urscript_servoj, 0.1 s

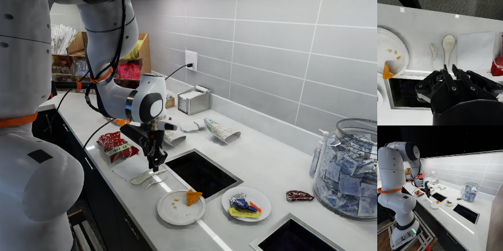R joints 29 15 7 -143 0 155 28, 363 280 34, -7 0 -100, -13 99 1, 24. Camera 57 -417 574, 50 75 -44, 83 -55 0
servoj([0.5104, 0.2593, 0.1251, -2.4920, -0.0042, 2.7100, 0.4867])
rq_move(185)

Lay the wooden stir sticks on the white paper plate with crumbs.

servoj([0.4962, 0.2099, 0.1660, -2.4843, -0.0166, 2.6721, 0.2993])
rq_move(202)
